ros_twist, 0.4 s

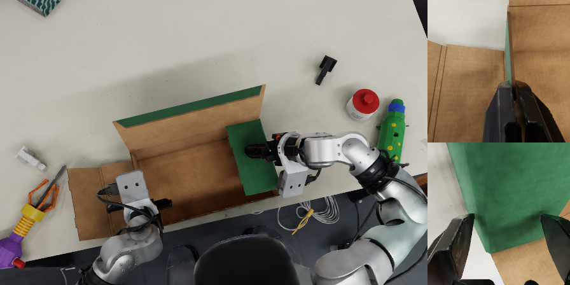R 274 -109 89, 33 45 -83, -3 88 47, 58. L 268 151 60, 75 2 -67, 2 -100 -1, 2. Camera 76 37 933, 27 -6 -96, -23 -97 0

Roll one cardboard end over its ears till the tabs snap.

right_twist: {linear: {x: 0.002, y: 0.001, z: -0.047}, angular: {x: -0.71, y: 0.20, z: 0.07}}
right_gripper: {position: 0.041}
left_twist: {linear: {x: 0.000, y: 0.000, z: 0.000}, angular: {x: 0.00, y: 0.00, z: 0.00}}
left_gripper: {position: 0.000}
